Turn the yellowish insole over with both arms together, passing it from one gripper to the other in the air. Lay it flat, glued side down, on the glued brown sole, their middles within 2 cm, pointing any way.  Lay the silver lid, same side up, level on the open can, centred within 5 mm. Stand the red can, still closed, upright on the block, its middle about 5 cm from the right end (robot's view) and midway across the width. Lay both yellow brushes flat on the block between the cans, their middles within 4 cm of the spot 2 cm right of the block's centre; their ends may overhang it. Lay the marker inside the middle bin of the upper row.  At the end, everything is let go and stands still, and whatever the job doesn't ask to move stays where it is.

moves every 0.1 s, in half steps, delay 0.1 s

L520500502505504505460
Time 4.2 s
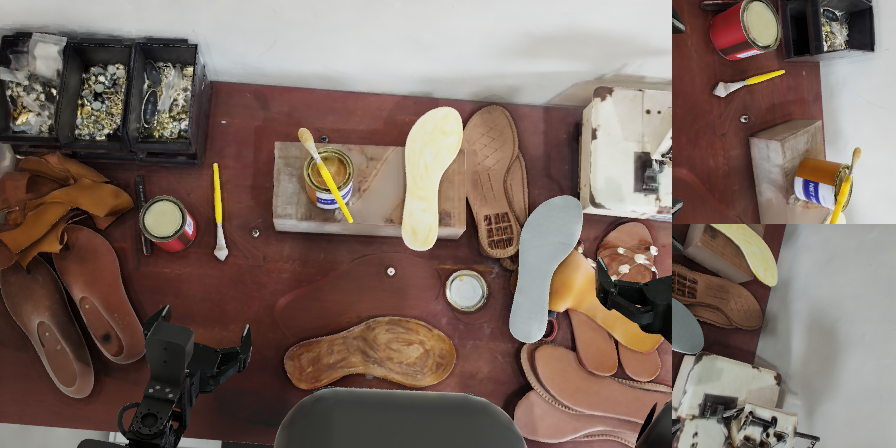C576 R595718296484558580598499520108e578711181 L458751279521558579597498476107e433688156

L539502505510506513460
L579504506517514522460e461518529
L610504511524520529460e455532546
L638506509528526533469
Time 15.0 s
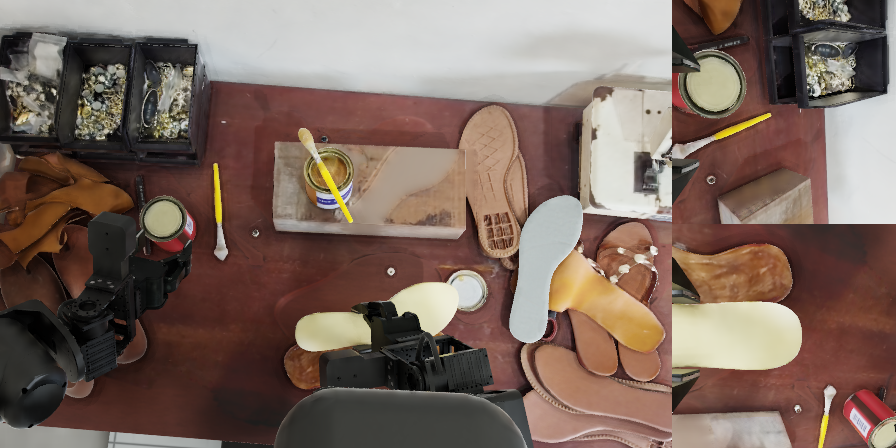C576 R510757271460587528497469595050e571712179 L439751304519571567598495479065e378659220

R486566455450516488490e477518559 L475508523495492511500e509532489
R493564475469508490490 L485504512499494504500
R493562491485504496490 L497500504
R500550496494502497490e520506528
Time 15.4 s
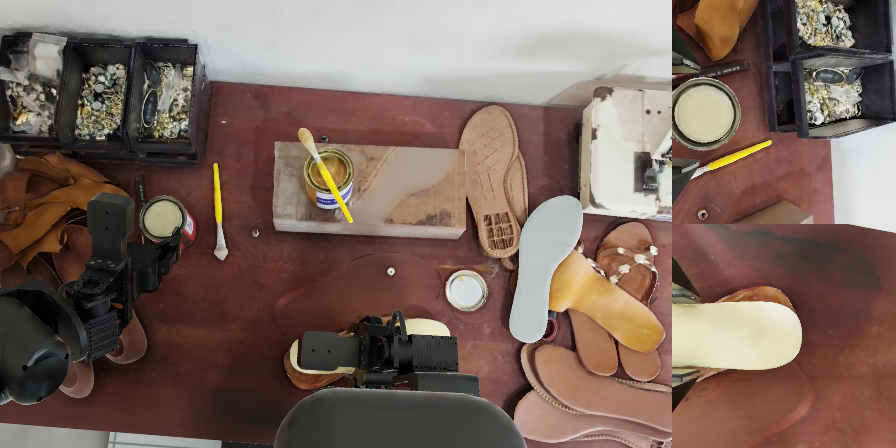C576 R508771263469595504505498600050e565714187 L435752308511574566599500484065e379664218

R502532500e532506530
R502514504
R500504500
hold
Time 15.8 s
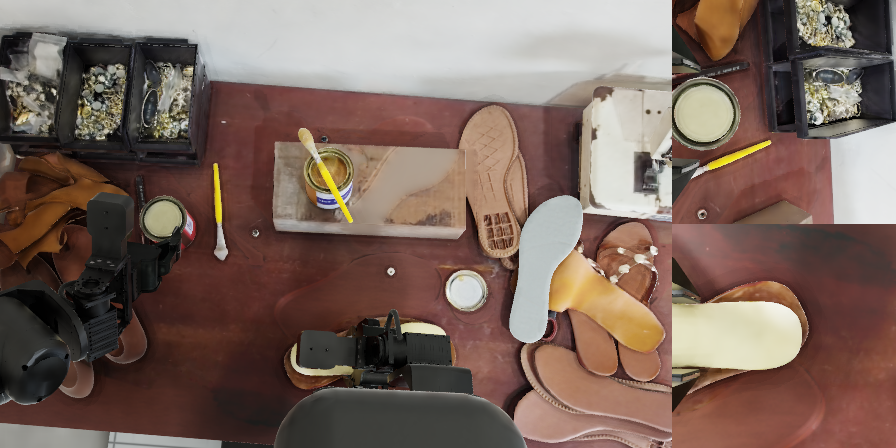C576 R508776263470595502505500600050e568715191 L435752308511574566599500484065e379664218

hold
hold
R500502500500500500517
R500500500500500500517
R500484502500500500515e523502519
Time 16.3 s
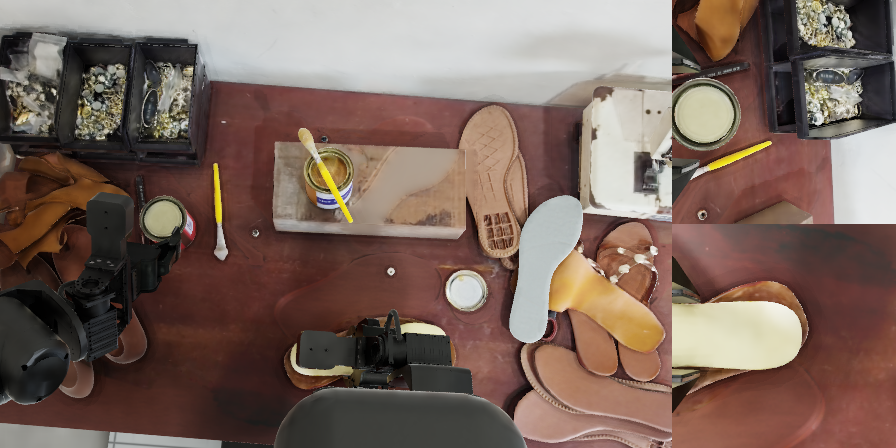C576 R508776263470595502505500600056e568715191 L434752308511574566599500484065e379664218

R500468502500502502505e529502527
R499442524505510507500
R497424539507522511500
R496422567512538519500
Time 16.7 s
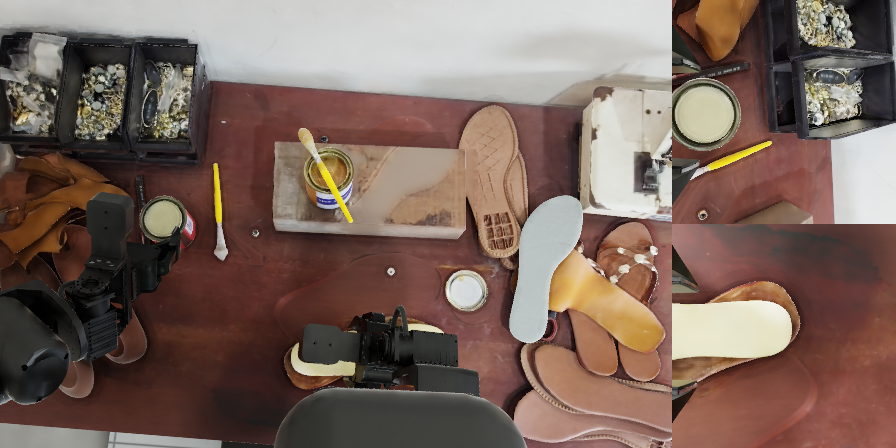C576 R508768265467594505512499599066e571716194 L434753308511574566599500484065e379664218

R494426583517548526500e480504515
R499428587517554526500e478504519
R497426589517552526500
R493426592518552528500
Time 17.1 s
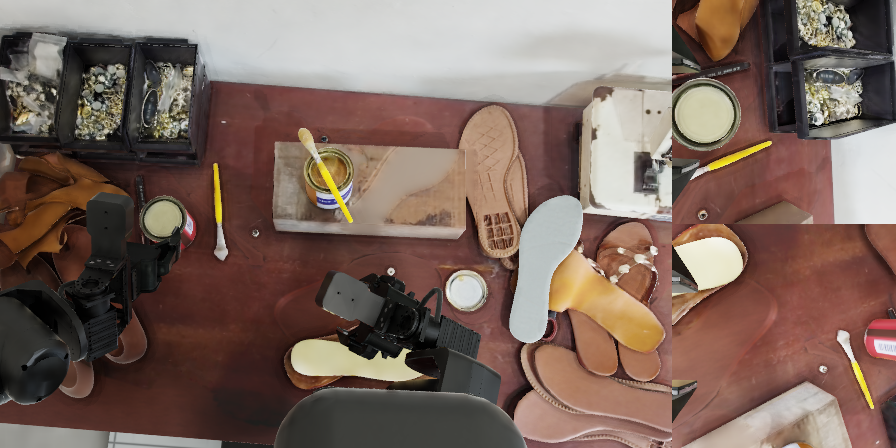C576 R507753282458586530546492588066e566716196 L434753308511574566599500484065e379664218

R499428589516554528500e465502530
R500432581513550527500e494504549
R500430579517544522500
R500442564514536518500
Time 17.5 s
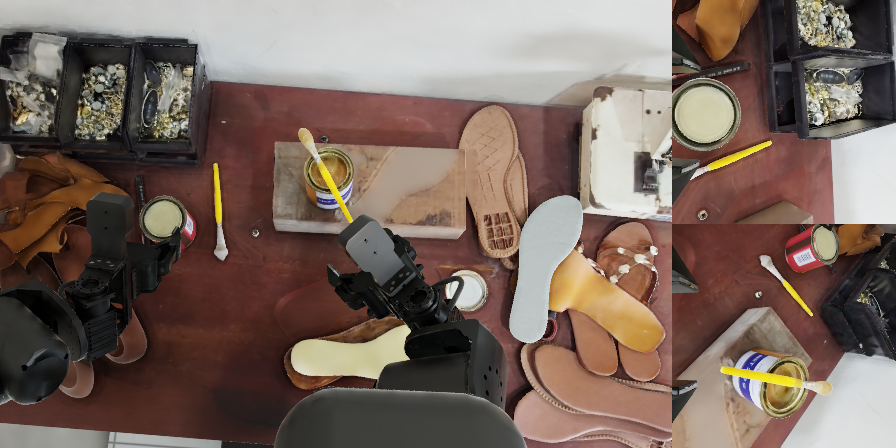C576 R507740299459573555577495564066e559716201 L434753308511574566599500484065e379664218

R503452554510530515500
R505466540507520509500
R508476529505514507500
R504488514502508504500
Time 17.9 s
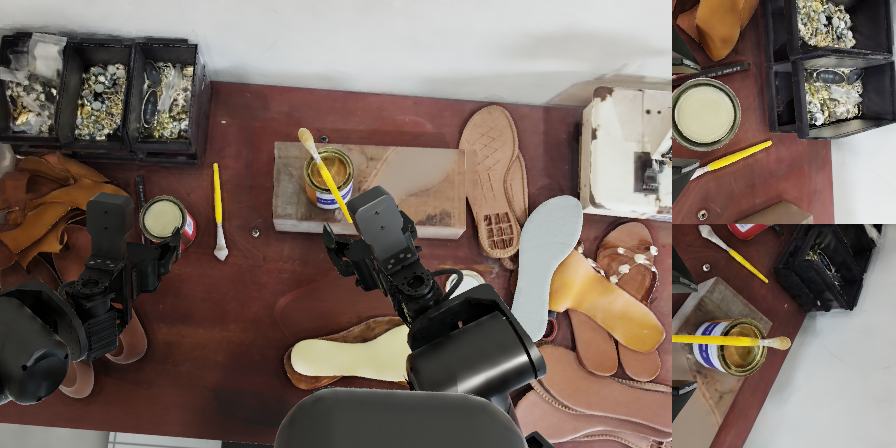C576 R506732308464566566588499548066e560716207 L434753308511574566599500484065e379664218

R503494508
R500496502
hold
hold
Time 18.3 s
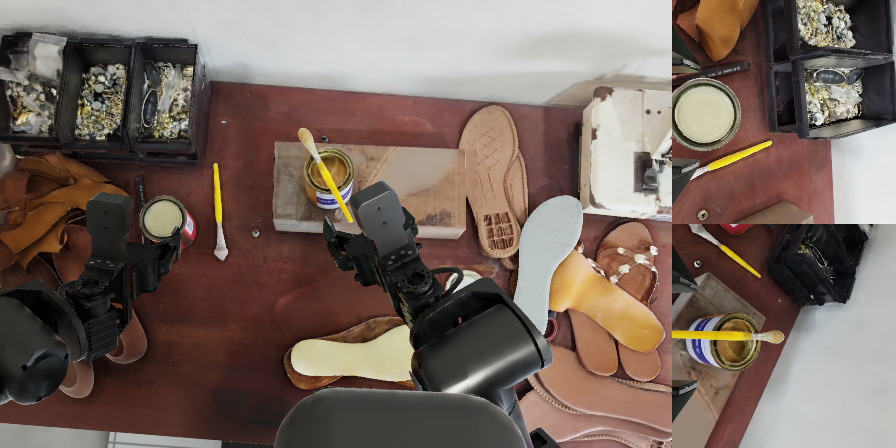C576 R507731310466565568589500546066e560716208 L434753308511574566599500484065e379664218

R493512511500500502466
R488526518500502502466
R485544526500502500477
R484554532500500498493
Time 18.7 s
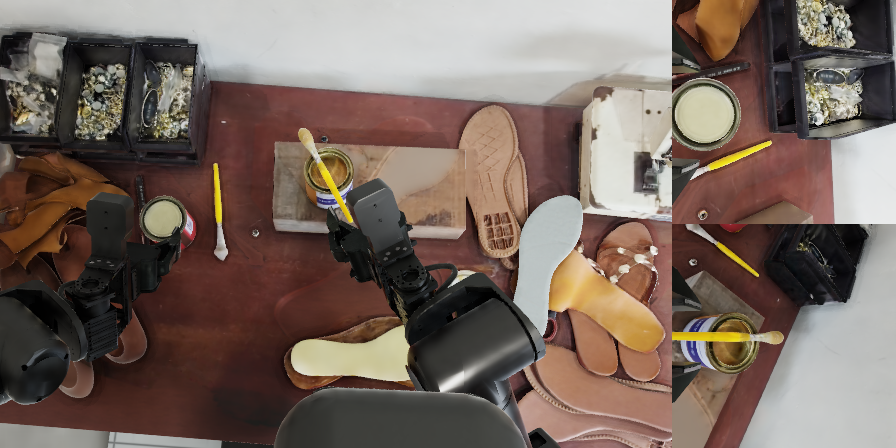C576 R505735312465564568589500545036e560716209 L434753308511574566599500484065e379664218

R489544524
R492528515
R493512509e518500514
R496504502e517500510
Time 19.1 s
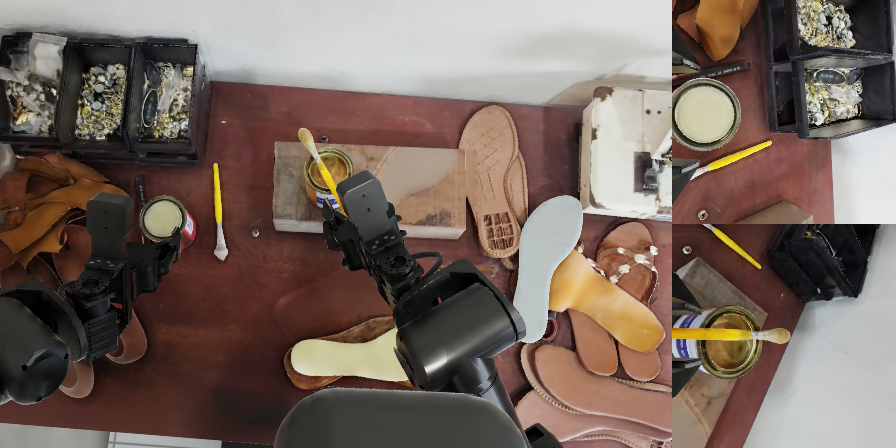C576 R503742317466565568589500545033e560716211 L434753308511574566599500484065e379664218

R502498504
hold
hold
hold
R500500500500500502468
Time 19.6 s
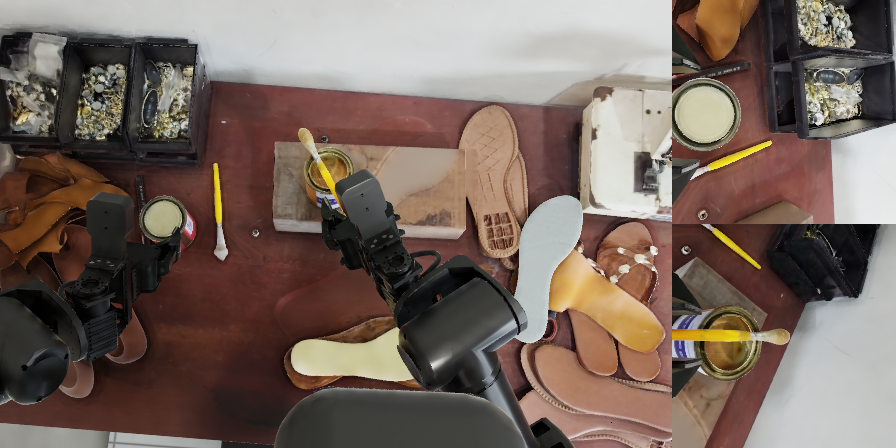C576 R503743317466565568589499545033e562716212 L434753308511574566599500484065e379664218

R500500500500500500468
R502502498500500500480
R502502498500500500494
R502502498500500500494
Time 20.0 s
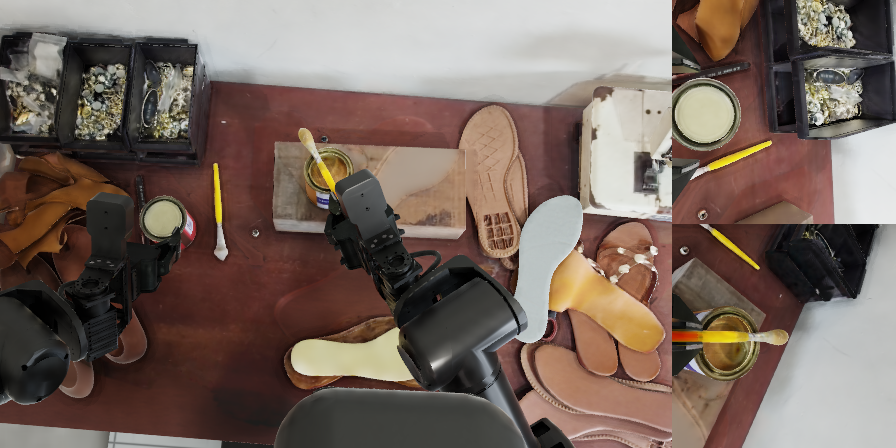C576 R503742317466564568589500545007e562716212 L434753308511574566599500484065e379664218

R500502500500500500494
R502486500
R502468500
R518468502500512500494
R535476506500524502494
R559516501498536502494
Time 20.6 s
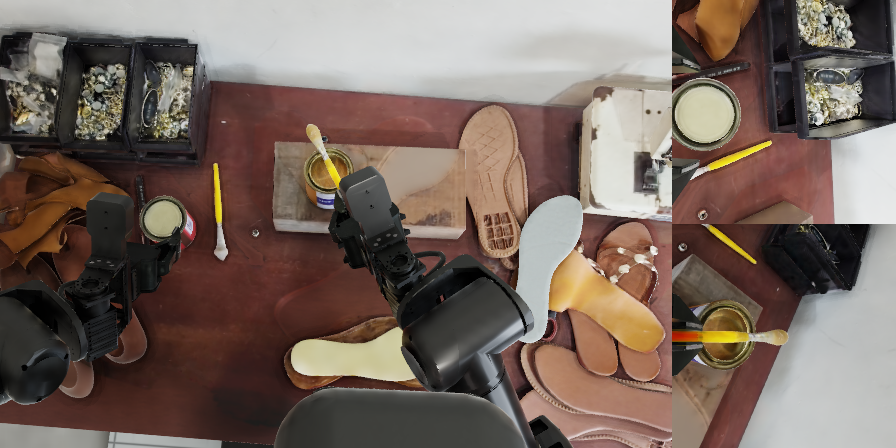C576 R506738317470565570592499540007e561716211 L434753308511574566599500484065e379664218

R581546502498546500494
R582568496496548500494
R576570497496546502494
R546568494496528502494
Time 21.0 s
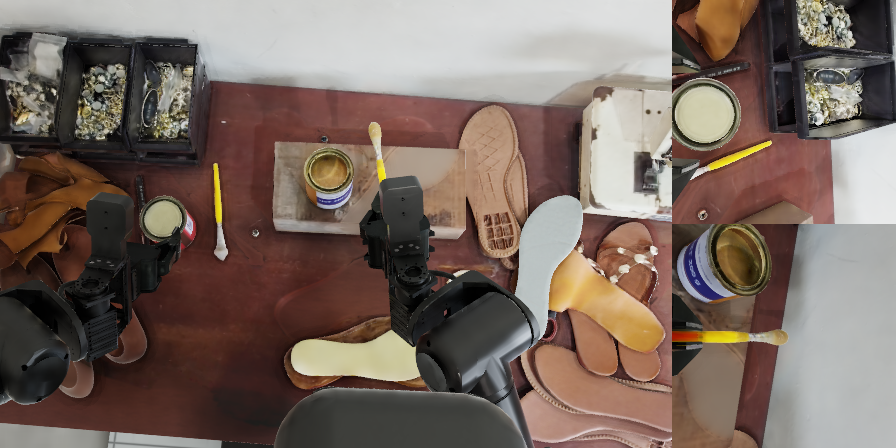C576 R521747317494565575600500508007e561717204 L434753308511574566599500484065e379664218

R520564496498510500494
R506546497e535500508
R500532498e542500517
R500510504
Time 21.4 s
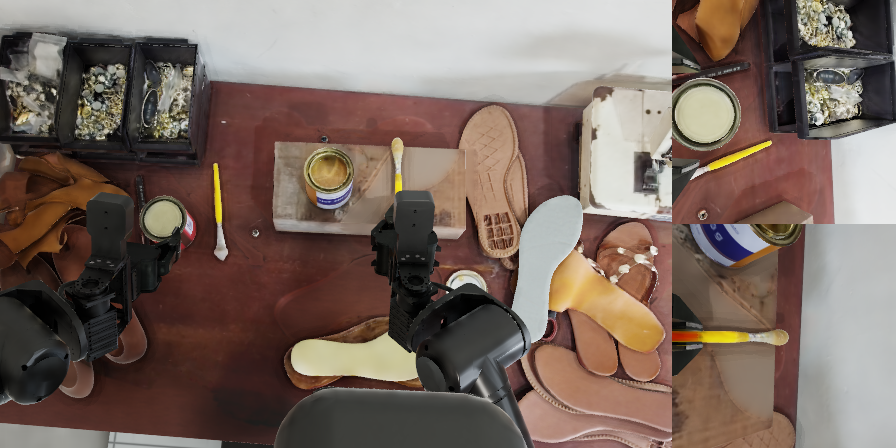C576 R526758316500567575600501499007e564717201 L434753308511574566599500484065e379664218

hold
hold
hold
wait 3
R500500502500500500520 L500500500500500500534
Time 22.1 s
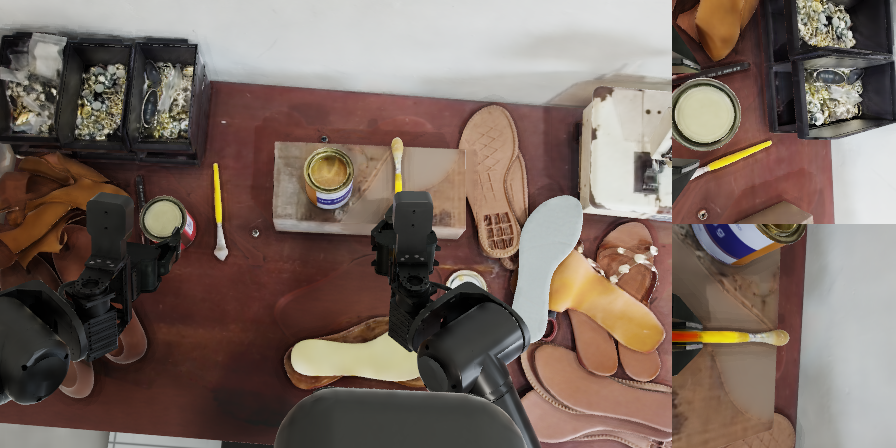C576 R526759317500566575600500500007e567717203 L434753308511574566599500484065e379664218

R500500500500500500520 L500500500500500500534
R501484490498498500515 L500500500500500500524
R500470480498494498500e541498509 L500500500500500500507
R512458464495480495500e576492511
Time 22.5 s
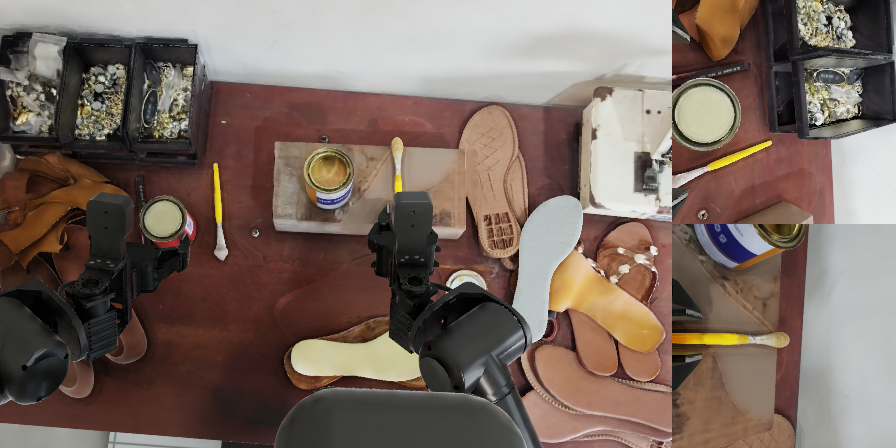C576 R525757315499567574600500501025e569716203 L434753308511574566599500484099e379664218

R520450451493466491500
R536464449490454487500
R546488450488444485500
R561506456486442482500
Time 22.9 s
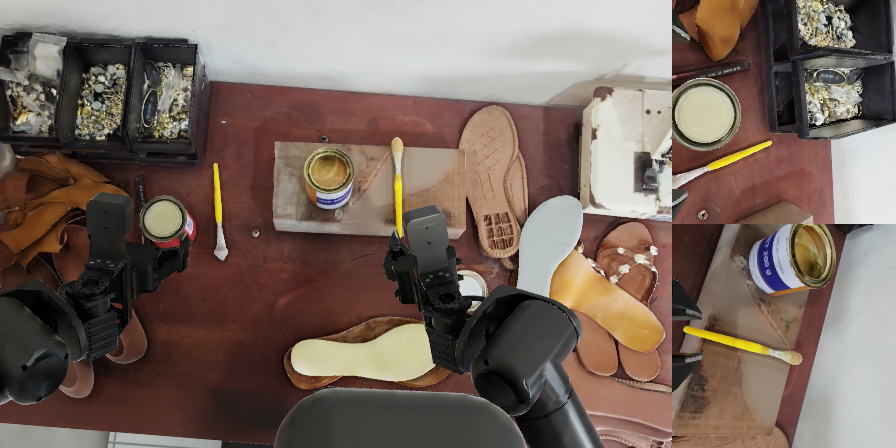C576 R529751304483574566595496530025e587712205 L434753308511574566599500484099e379664218

R560514460486442482500
R560520460486440482500
R559524458486440482500
R561524458486440482500 L501514508
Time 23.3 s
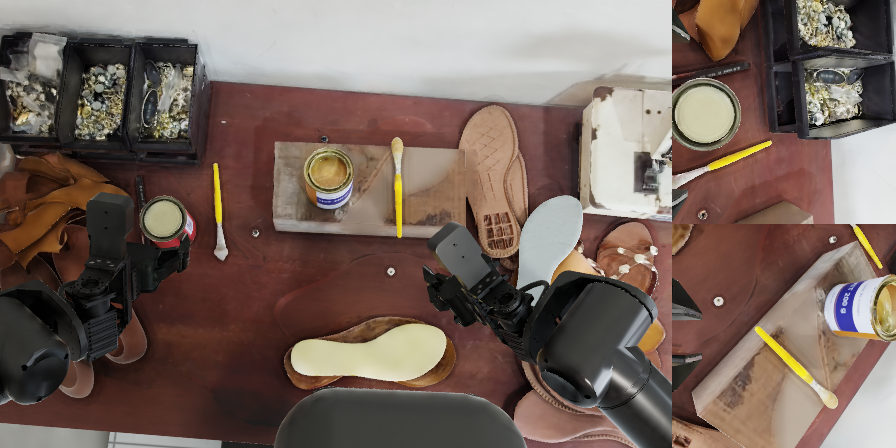C576 R540755294466583545572492569025e613697214 L434753308511574566599500484099e379665218

R559526456486440482500 L502526514
R560526460488444481500 L503544524
R554524461486446484500 L504556534
R544520468488456485500 L506556532
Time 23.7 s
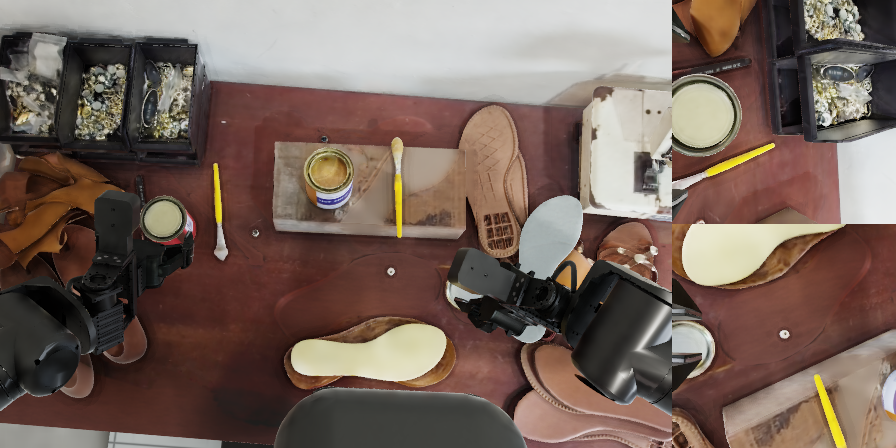C576 R551760285462591519535495594025e627680221 L435760311511575566599500484099e383673217

R537516475491466489500 L506548530
R522510483493478493500 L503534522
R517508492497486494500 L502522516
R505504495498492498500 L501508510
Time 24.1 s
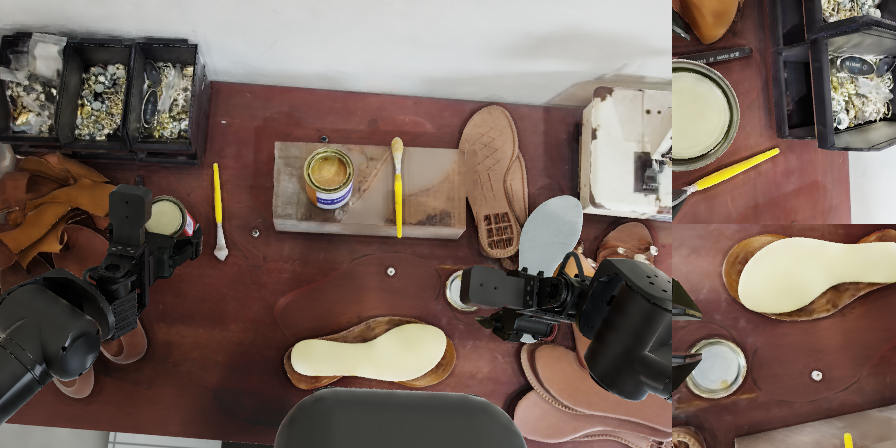C576 R557763280466594505513499599025e629674224 L435769316511575566599500484099e388683217

R506502497 L502502504
hold
hold
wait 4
L500500500498500500460
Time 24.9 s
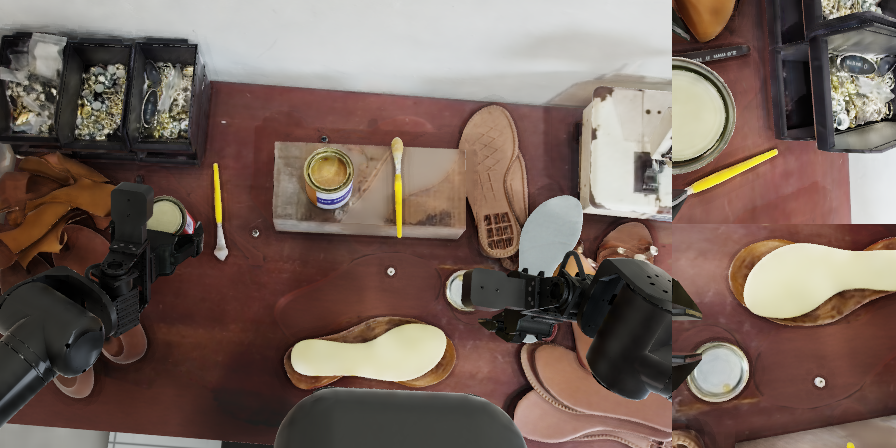C576 R558763279466594504511500599025e630674224 L436770316511574566599500484099e389685218

L500500500498500500460
L498498502500500500460
L498500500500500500460
L500500500500500500460
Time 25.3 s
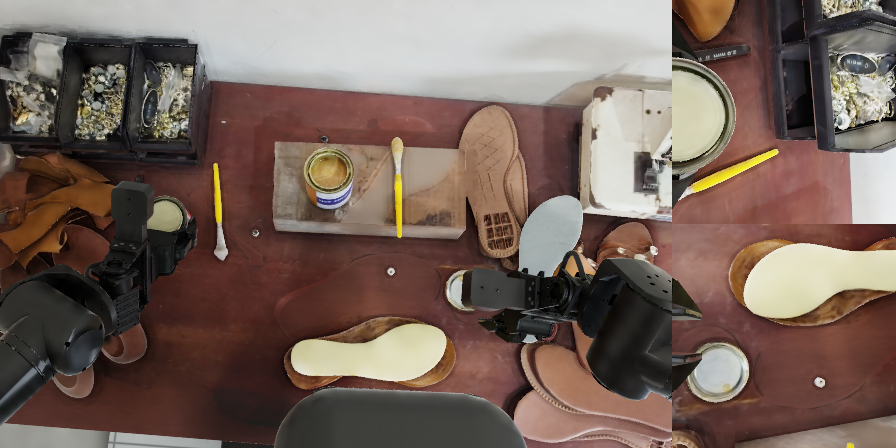C576 R558763279466594504511500599025e630674224 L436770316511575565599500484072e389684218

L500500500500500500460
L500480500
L500460500500502500490
L518426498502506500490
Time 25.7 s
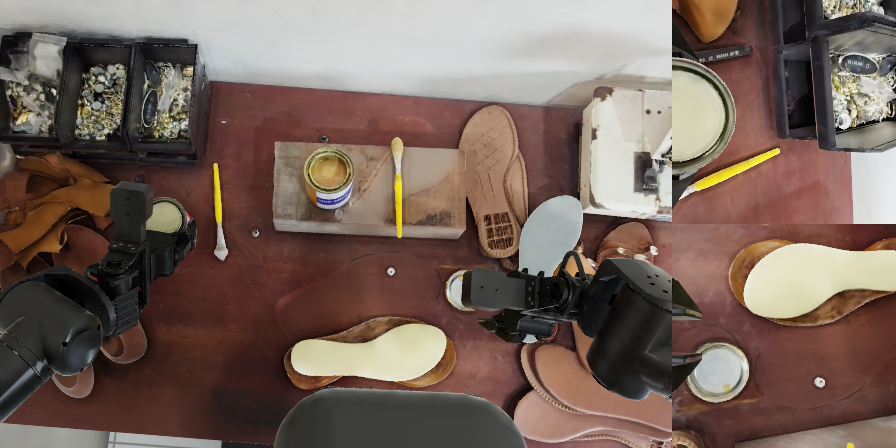C576 R558763279466594504511500599025e630674224 L436768316511575565599499484072e388683218

L535406490500508502490
L575414475500512500490
L604430463502514500490
L623444452502516498490
